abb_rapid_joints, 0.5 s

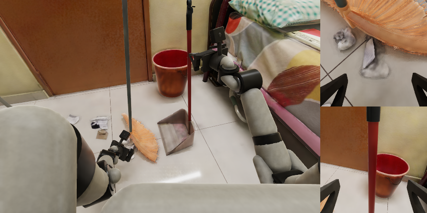R joints -4 14 -7 -124 8 38 -14, 655 -98 614, 90 41 -14, 42 -90 10, 89. L joints -5 2 23 -41 -37 -2 -33, 497 254 108, 53 -25 -81, -44 -90 -1, 84. Torso joints 193. Base. Camera 64 56 924, 69 1 -73, 1 -100 0
T_ROB_R: MoveAbsJ [-3.6,13.7,-6.6,-124.3,7.5,37.6,-14.1], vmax, fine, tool0;
T_ROB_R: g_MoveTo 89.2;
T_ROB_L: MoveAbsJ [-4.7,1.7,22.7,-41.0,-36.8,-1.9,-32.8], vmax, fine, tool0;
T_ROB_L: g_MoveTo 84.3;
Set_torso [193.2];
Set_base [0.0,0.0,0.0];

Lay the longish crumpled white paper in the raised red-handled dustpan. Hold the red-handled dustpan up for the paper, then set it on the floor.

T_ROB_R: MoveAbsJ [-4.2,13.5,-6.6,-124.5,7.9,37.8,-14.5], vmax, fine, tool0;
T_ROB_L: MoveAbsJ [-4.7,1.8,22.7,-41.0,-37.0,-2.0,-33.2], vmax, fine, tool0;
T_ROB_L: g_MoveTo 84.0;
Set_torso [183.4];
Set_base [-0.1,-0.1,0.0];
